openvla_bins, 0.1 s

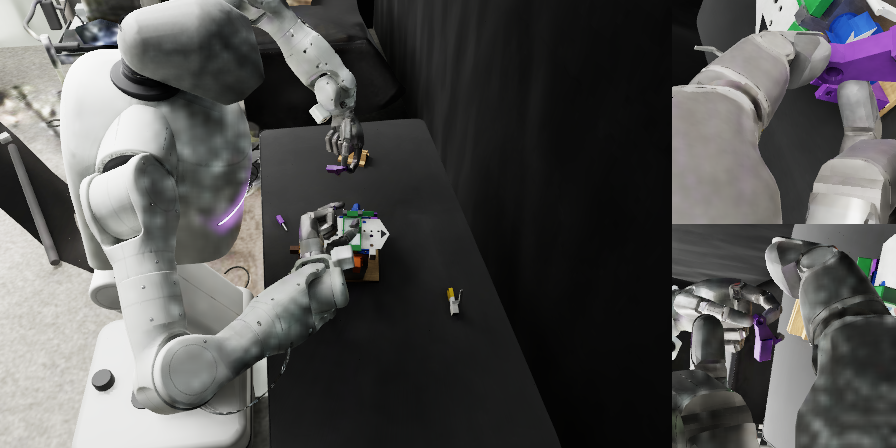R 28 -23 1112, 72 -56 41, 66 73 -17, 37, tips -48 -72 198, -46 -118 199, -24 -78 97, -5 -82 91, 16 -87 80. L 27 -155 1344, -21 91 -37, 23 41 88, 12, tips -42 84 193, -42 104 193, -25 77 99, -5 79 94, 14 83 85. Camera 1058, 0 -69 -73

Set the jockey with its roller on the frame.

127 127 130 131 126 131 109 128 128 128 128 128 128 128 128 128 128 128 128 128 128 128 129 128 126 123 126 129 0 128 128 128 128 128 128 128 128 128 128 128 128 128 128 128
